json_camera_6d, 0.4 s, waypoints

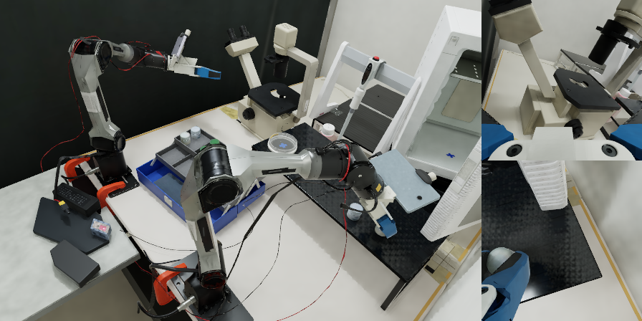R 353 155 843, 54 48 69, 30 66 -69, 29. L -82 -323 1290, 96 5 28, 26 29 -92, 59. Camera 849, 7 -74 -67
{"right": {"position": [0.353, 0.155, 0.843], "rotation": [0.788, -0.580, -0.206, 0.302, 0.656, -0.692], "gripper": 0.029}, "left": {"position": [-0.082, -0.323, 1.290], "rotation": [0.129, -0.954, -0.269, 0.258, 0.294, -0.920], "gripper": 0.059}}

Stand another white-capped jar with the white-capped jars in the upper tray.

{"right": {"position": [0.282, 0.013, 0.923], "rotation": [0.566, -0.820, -0.085, 0.667, 0.516, -0.537], "gripper": 0.000}, "left": {"position": [-0.082, -0.324, 1.290], "rotation": [0.127, -0.955, -0.268, 0.258, 0.293, -0.921], "gripper": 0.060}}
